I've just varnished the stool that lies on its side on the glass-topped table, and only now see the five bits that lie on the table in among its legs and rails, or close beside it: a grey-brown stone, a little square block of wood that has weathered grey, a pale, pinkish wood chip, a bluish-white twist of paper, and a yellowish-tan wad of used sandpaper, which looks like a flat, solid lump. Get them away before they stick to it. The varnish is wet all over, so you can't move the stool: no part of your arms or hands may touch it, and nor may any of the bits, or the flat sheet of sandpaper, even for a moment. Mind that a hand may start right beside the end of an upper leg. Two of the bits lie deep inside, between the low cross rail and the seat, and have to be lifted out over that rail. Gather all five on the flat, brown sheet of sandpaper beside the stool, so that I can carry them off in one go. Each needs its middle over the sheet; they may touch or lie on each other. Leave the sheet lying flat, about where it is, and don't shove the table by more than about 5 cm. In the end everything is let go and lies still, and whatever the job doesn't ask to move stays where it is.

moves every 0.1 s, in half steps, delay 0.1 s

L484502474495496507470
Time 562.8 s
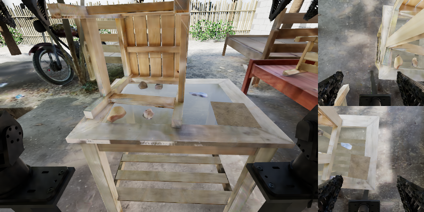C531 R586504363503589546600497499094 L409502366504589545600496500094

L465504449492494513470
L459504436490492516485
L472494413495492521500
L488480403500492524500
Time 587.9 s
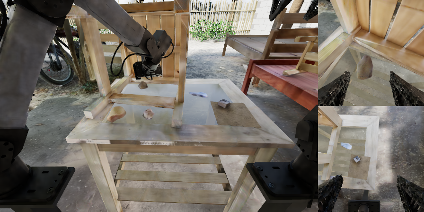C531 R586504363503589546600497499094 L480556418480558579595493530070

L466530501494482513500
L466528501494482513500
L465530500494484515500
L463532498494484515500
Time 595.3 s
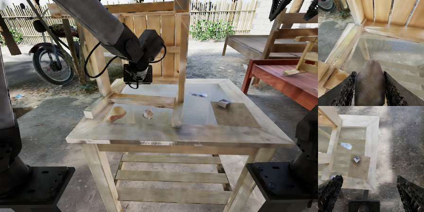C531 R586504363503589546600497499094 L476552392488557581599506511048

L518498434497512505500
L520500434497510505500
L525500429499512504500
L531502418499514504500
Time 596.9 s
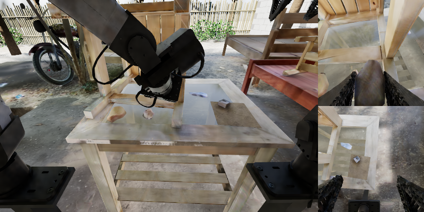C531 R586504363503589546600497499094 L505549357517559579596508473048

L605484459492536487500
L612494468492538489500
L616500475492538491500
L619510485492540491500
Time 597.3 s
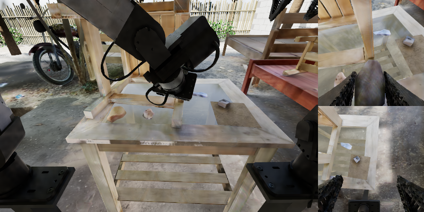C531 R586504363503589546600497499094 L517546354530559575592504461048

L623512494494542491500
L618510501494540491500
L620508505496540488500
L621508509498540486500
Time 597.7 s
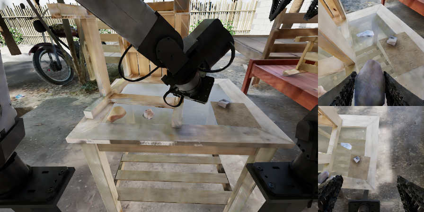C531 R586504363503589546600497499094 L531549355541560569585503447048

L617508509498540486500
L617514511499542484500
L620516513499544484500
L614514514499540482500
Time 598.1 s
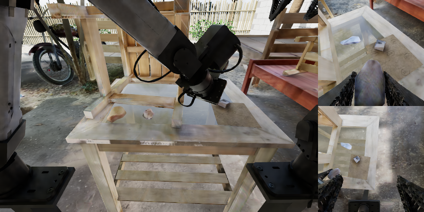C531 R586504363503589546600497499094 L544553359551558563577502436048

L601524522499538482500
L587530524497536484500
L575534526497532484500
L563524516498528486500
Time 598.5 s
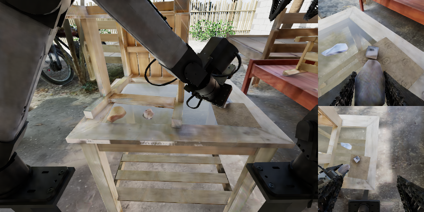C531 R586504363503589546600497499094 L552560365559558557569500428048

L552520498498522486500
L548516484498518488500
L543516481496514488500
L539518479496512490500
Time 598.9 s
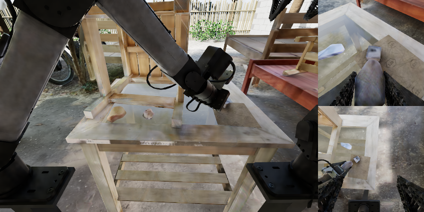C531 R586504363503589546600497499094 L553565367560558555568501426048

L537518480496512490500
L538508482496512488500
L538510482496512490500
L535512480494512491500
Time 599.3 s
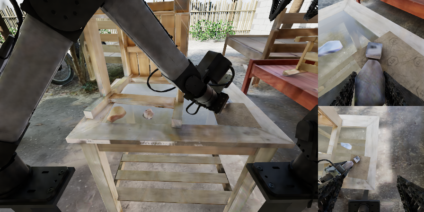C531 R586504363503589546600497499094 L553567367559559555567501426048

L535518480495512493500
L533520480495512493500
L535514480495512493500
L535506480494512491500
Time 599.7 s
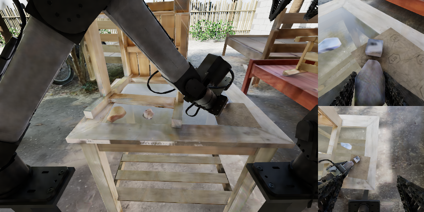C531 R586504363503589546600497499094 L553570367558561554567502426048

L536500482496512488500
L536500482496512488500
L538500482496512488500
L535500480496512488500
L532500483496510490500
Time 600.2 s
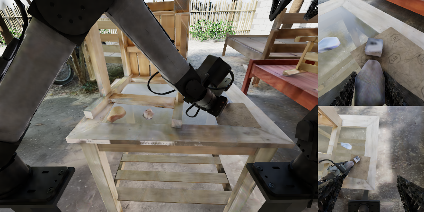C531 R586504363503589546600497499094 L554570367559560554567501426048

L526496484497508492500
L518494489497506494500
L509494494
L502500500
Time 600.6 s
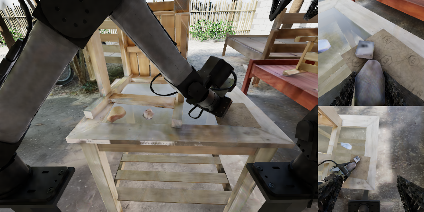C531 R586504363503589546600497499094 L557570365564559550564497423048

hold
L496502503
hold
hold
L496502503
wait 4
L498502500500498502522
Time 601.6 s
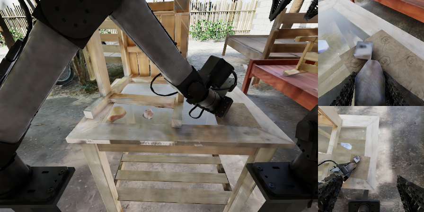C531 R586504363503589546600497499094 L557570365564559550564497423048

L498502500500498502522
L498502500500500502513
L496506499
L496508499
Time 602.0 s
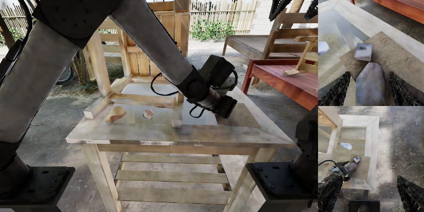C531 R586504363503589546600497499094 L558569365564558550564497423069

L495508497
L493476497500500502500
L491442497502500498500
L491424493504498497500
L488404490506496497500
L479394481507490495500
L469398473508482497500
L443422461504478501500
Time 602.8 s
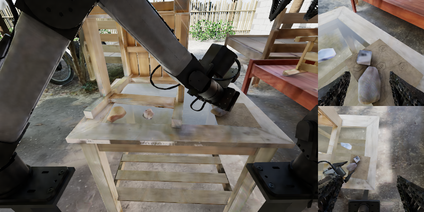C531 R586504363503589546600497499094 L558557363565554553565496424069

L416448457499474506500
L398468460497472509500
L392476469497472509500
L390480471497472507500
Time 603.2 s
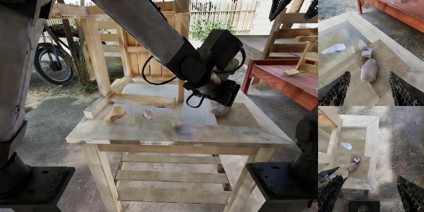C531 R586504363503589546600497499094 L547552356559556559572496431069

L388484472497472507500
L416484481499478506500
L416486491499480506500
L405492499499478508500
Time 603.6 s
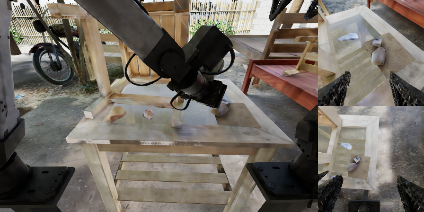C531 R586504363503589546600497499094 L536551353553557563578496438069

L383498501498476511500
L401492504499478508500
L402492506497480507500
L392498509497478509500
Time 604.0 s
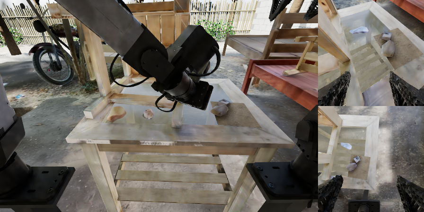C531 R586504363503589546600497499094 L525551352548560565582496443069

L378506508496478511500
L376508510493478509500
L379510514491480509500
L385512515491480509500
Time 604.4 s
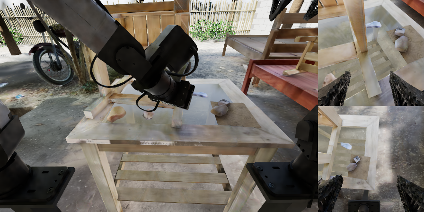C531 R586504363503589546600497499094 L510553354541563567587495451069

L393522513491482508500
L402528508489486506500
L412530506489488506500
L438518502492492503500
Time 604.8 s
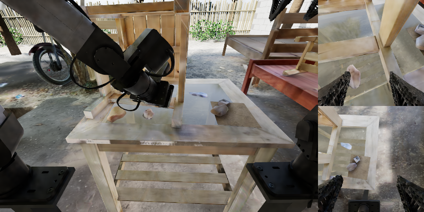C531 R586504363503589546600497499094 L496556357533566568592496460069

L455518497492494503500
L460522492492496503500
L461526494493496505500
L463526494493496505500
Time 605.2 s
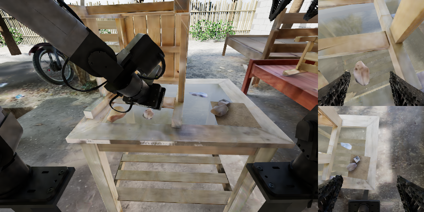C531 R586504363503589546600497499094 L491559358530568567593497462069

L469520495494496503500
L471520495494496503500
L471520495494496503500
L471520497494496503500
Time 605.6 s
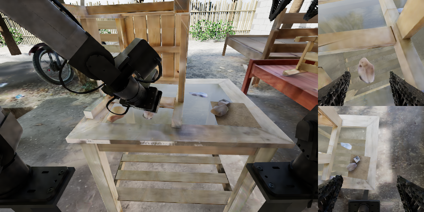C531 R586504363503589546600497499094 L489561358528570566593497464069

L471522497494496503500
L475518494496496503500
L481516493
L483514493
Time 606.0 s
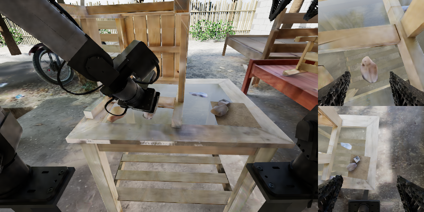C531 R586504363503589546600497499094 L487562358527570566594497465069

L483512493
L483514493
L481514493
L485510494
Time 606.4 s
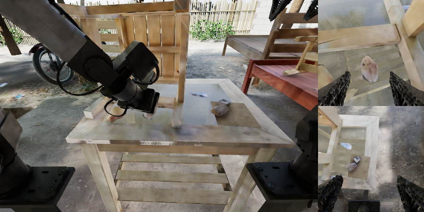C531 R586504363503589546600497499094 L487564358527571565594497465069

L489504498
L494498501
L496496501
L498496500
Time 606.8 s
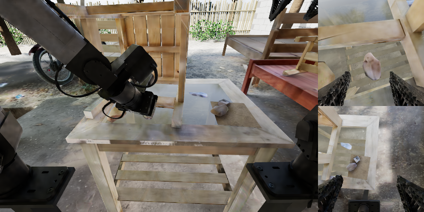C531 R586504363503589546600497499094 L485565358526572565594498466069

L500496500
L500496500
L500496500
L500496500
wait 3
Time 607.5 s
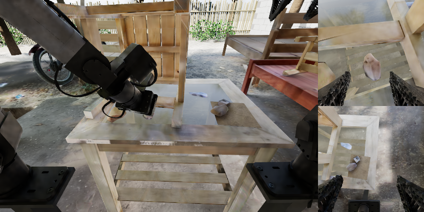C531 R586504363503589546600497499094 L486564358526571565594497466069

hold
L517508518502508498500
L534516535503514491500
L528536538503512495500
L521554531502510500500
L512554510501508504500
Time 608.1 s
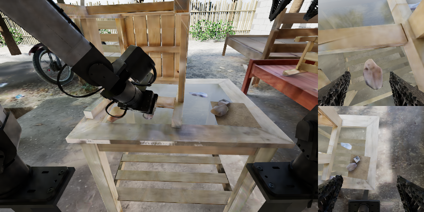C531 R586504363503589546600497499094 L487568362528571565593496464069

L504552497499506506500
L508530497501506504500
L516510501500506502500
L517502503502506500495
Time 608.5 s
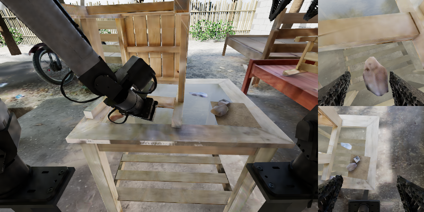C531 R586504363503589546600497499094 L486573362527572564593497464069

L516504501502506500495
L516504501502506502492
L516504501502506502492
L517504503502506500492
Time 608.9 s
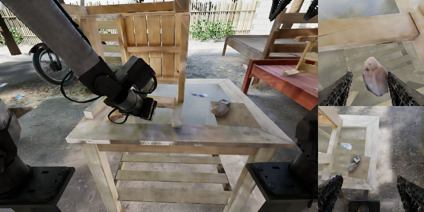C531 R586504363503589546600497499094 L486573362527572564593497464059

L517504503502506500492
L515504504500504500492
L512502502500504500492
L508502501500502500492
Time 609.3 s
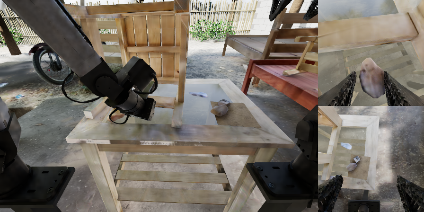C531 R586504363503589546600497499094 L487573363528572564593497463047

L504500499500502500492
L502500500500500500492
L502500500498500500492
L502500500498500500495
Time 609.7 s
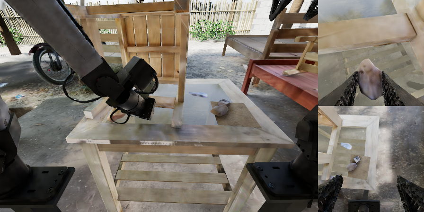C531 R586504363503589546600497499094 L488573363528571564592497462042

L500502498498500502495
L492480491497498505506
L489460484495498509500
L485436472499498504500
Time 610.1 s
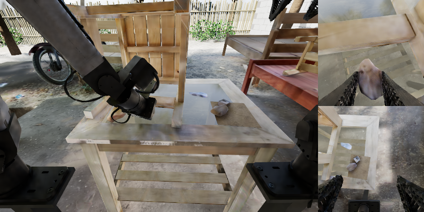C531 R586504363503589546600497499094 L488572362527573563592499461042

L482416464504498497500
L477438473504496497500
L473470486502494502500
L471498495499492506500
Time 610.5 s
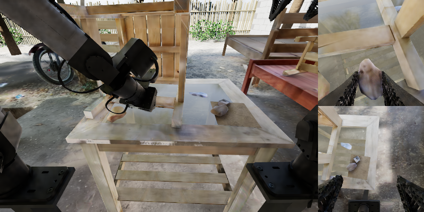C531 R586504363503589546600497499094 L489562359532571563591495459042

L473500496499492506500
L477498498501492504500
L480496499502492502500
L482494501502492502500
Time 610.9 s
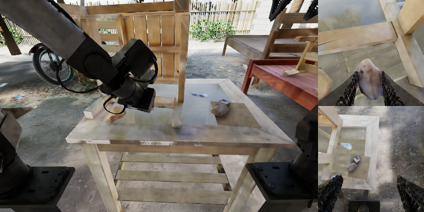C531 R586504363503589546600497499094 L488563358530572562591497460042

L486494500502494500500
L490498500
L492504499
L496504499
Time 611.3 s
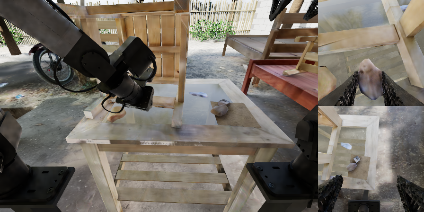C531 R586504363503589546600497499094 L486561358529572564592497462042

hold
hold
hold
L516480497505498503500
L531462493507494507500
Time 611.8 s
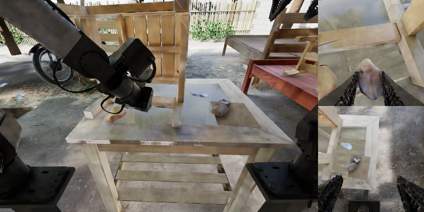C531 R586504363503589546600497499094 L486562358527572564593498463042

L568434485512496502500
L598414482516498497500
L596440478510500500500
L584474478505500505500
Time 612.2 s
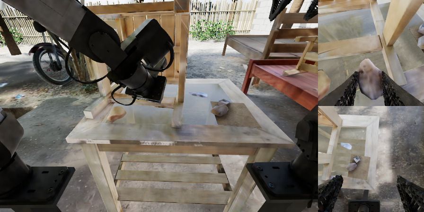C531 R586504363503589546600497499094 L501548354532566569592497460042

L572496482501500508500
L553504487499500508500
L563506490499504506500
L574510492497506505500
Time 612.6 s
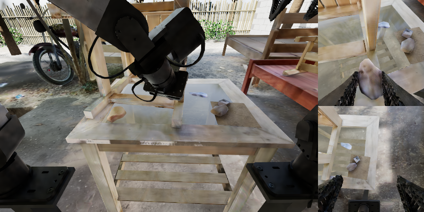C531 R586504363503589546600497499094 L510546351532566568591499459042

L591514489497508505500
L573516490497508505500
L572520494495508505500
L577522500495508507500
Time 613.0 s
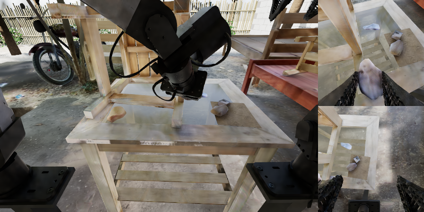C531 R586504363503589546600497499094 L522546350533566567590499456042

L596526503495510505500
L600532502495512505500
L598536502493514507500
L598538502493516507500
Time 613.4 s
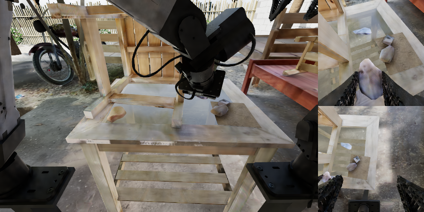C531 R586504363503589546600497499094 L535547353535566567589498455042

L599540500493516507500
L597546498495518507500
L595548497495518507500
L596552493495518507500
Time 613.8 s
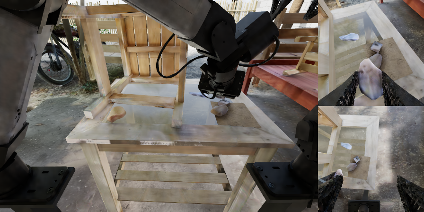C531 R586504363503589546600497499094 L550549356538566565588498452042

L598552492497518505500
L593552489496518503500
L587564488498516502500
L581570489500514500500
